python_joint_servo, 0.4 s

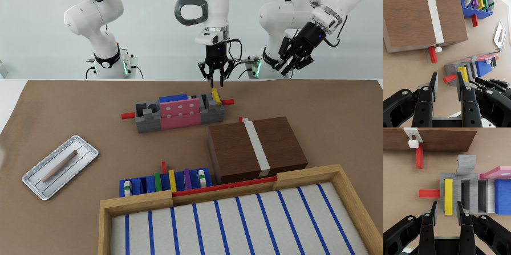R joints 41 1 21 -127 -29 139 74, 306 90 143, 36 6 -93, 18 -98 0, 36. L joints -2 -57 1 -165 -46 125 21, 354 300 255, 37 -59 -72, -8 -79 60, 30. Camera 1060 -13 860, -60 1 -80, 1 100 0
right.servo_j([0.715, 0.021, 0.372, -2.222, -0.500, 2.423, 1.285])
right.gripper.move(0.036)
left.servo_j([-0.040, -0.990, 0.019, -2.878, -0.805, 2.180, 0.373])
left.gripper.move(0.030)

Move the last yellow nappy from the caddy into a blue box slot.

right.servo_j([0.700, 0.076, 0.363, -2.229, -0.567, 2.475, 1.331])
right.gripper.move(0.035)
